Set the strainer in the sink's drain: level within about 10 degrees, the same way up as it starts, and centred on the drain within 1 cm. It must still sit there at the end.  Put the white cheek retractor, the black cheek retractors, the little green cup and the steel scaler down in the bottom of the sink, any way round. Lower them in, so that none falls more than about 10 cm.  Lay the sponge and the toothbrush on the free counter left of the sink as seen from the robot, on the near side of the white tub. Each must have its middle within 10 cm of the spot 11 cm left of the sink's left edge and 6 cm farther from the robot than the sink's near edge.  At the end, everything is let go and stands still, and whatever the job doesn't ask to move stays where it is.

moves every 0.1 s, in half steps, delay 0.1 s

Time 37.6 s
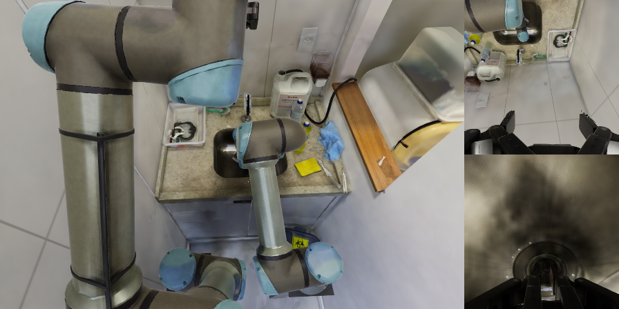C557 R516808444516598514421504561016 L488567376491571570401490497087

R496474497
R496472497
R496470497
R496472497500500500512
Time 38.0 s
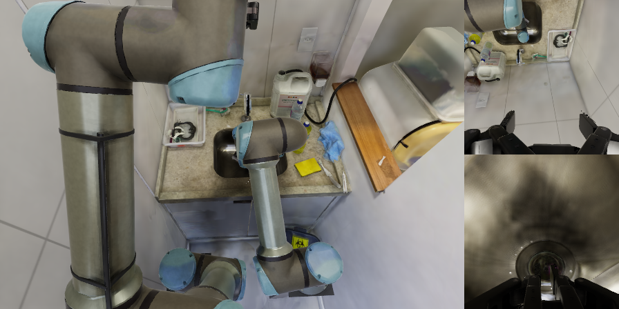C557 R516804443516598514421504561016 L488567376491571570401490497087

R496472497500500500512
R496482499502500500512
R498488500
R500496500
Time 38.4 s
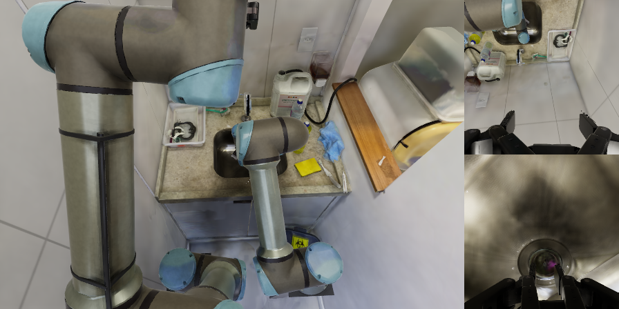C557 R515800443516598514421504561028 L488567376491571570401490497087

hold
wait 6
R509490497498498500500
R528466489496492499500
R559432474494484499500
